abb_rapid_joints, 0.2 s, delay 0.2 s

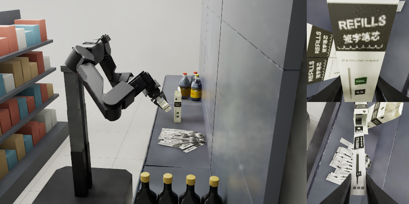R joints -53 40 52 -111 -35 54 55, 406 -88 257, 38 50 -78, 78 28 56, 24. L joints 12 -35 -22 102 -4 -41 -35, 435 195 94, 65 -33 -68, -76 -28 -59, 46. Camera 558 -1766 840, -10 93 -34, 99 10 0
T_ROB_R: MoveAbsJ [-53.0,40.4,52.3,-110.8,-35.3,53.8,55.5], vmax, fine, tool0;
T_ROB_R: g_MoveTo 24.2;
T_ROB_L: MoveAbsJ [11.9,-34.6,-21.8,101.8,-4.2,-40.9,-35.1], vmax, fine, tool0;
T_ROB_L: g_MoveTo 46.4;

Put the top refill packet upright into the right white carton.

T_ROB_R: MoveAbsJ [-52.7,38.8,52.8,-110.0,-34.0,53.3,55.4], vmax, fine, tool0;
T_ROB_R: g_MoveTo 19.2;
T_ROB_L: g_MoveTo 41.6;
